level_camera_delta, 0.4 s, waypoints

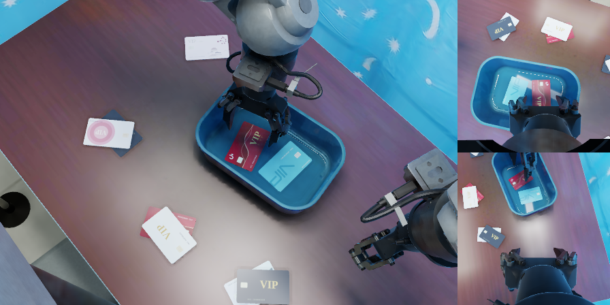R 215 723 161, -9 98 15, 86 0 51, 85. L 37 792 358, -7 99 -16, -90 0 43, 75. Camera 846, 0 93 38, 100 0 0

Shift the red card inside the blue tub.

R500500500500500500499 L497540499500498500499
